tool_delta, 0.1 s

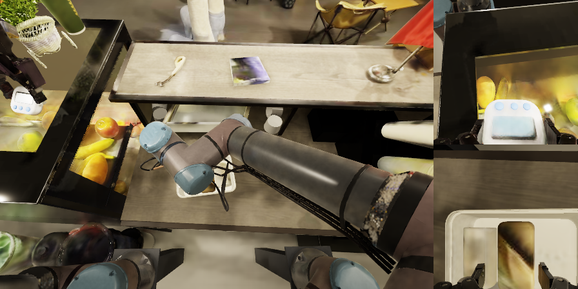R -51 658 224, 31 95 4, -94 31 -12, 68. L -474 346 310, -6 94 -33, -98 0 18, 75. Camera 747, 0 89 46, 100 0 0

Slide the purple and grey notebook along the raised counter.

R482452408495495501492 L513442469508500479460
